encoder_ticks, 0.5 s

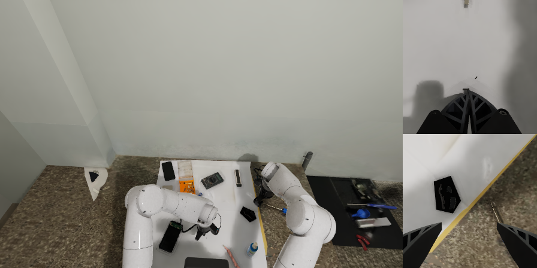R joints 43 -68 -82 -79 95 39 46, 475 -301 135, 1 0 -100, 71 -70 1, 79. L joints 151 84 -133 -105 -65 32 -33, 328 11 18, -1 0 -100, -90 44 1, 3. Camera -75 16 1179, 70 3 -71, 6 -100 2
2541,1276,1114,1150,3133,2493,2568,79,3766,3000,539,854,1309,2410,1675,3

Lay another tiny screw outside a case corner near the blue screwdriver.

2541,1276,1114,1150,3133,2493,2568,80,3733,2990,529,844,1305,2410,1650,0
